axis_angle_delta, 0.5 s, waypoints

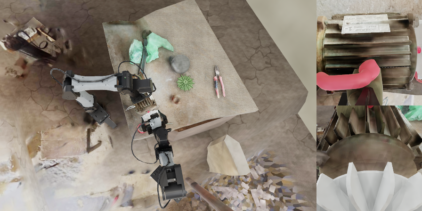R 194 13 96, 36 88 -32, 92 -38 -1, 96. L 218 115 184, 16 -7 -98, -37 -93 1, 0. Camera 35 -193 1334, 18 17 -97, 69 -72 0

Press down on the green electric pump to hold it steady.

right position: 0.4 1.0 0.0; rotation: 0.49 0.81 -0.32 0.2; gripper: 5.6
left position: -0.3 0.4 -1.9; rotation: 0.61 0.78 0.16 2.5
